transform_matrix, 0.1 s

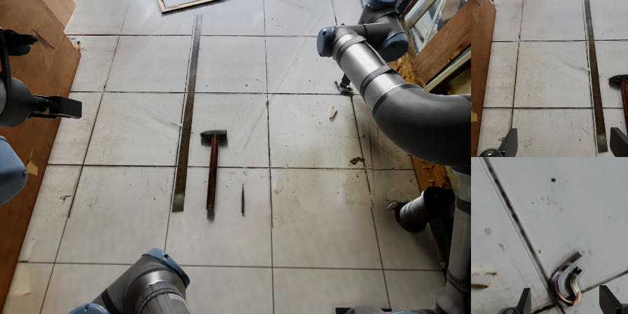R 796 -353 58, 0 0 -100, 91 -41 0, 68. L 370 363 430, 47 2 -88, 1 -100 -2, 88. Camera 41 18 892, 46 1 -89, 2 -100 -1
right matrix: 0.408 0.913 0.004 0.796 0.913 -0.408 0.004 -0.353 0.005 0.002 -1.000 0.058; gripper: 0.068
left matrix: 0.880 0.007 0.474 0.370 -0.001 -1.000 0.018 0.363 0.474 -0.016 -0.880 0.430; gripper: 0.088

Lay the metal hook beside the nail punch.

right matrix: 0.457 0.890 0.003 0.797 0.890 -0.457 0.003 -0.367 0.005 0.001 -1.000 0.055
left matrix: 0.880 0.007 0.475 0.370 -0.001 -1.000 0.017 0.363 0.475 -0.016 -0.880 0.430; gripper: 0.087
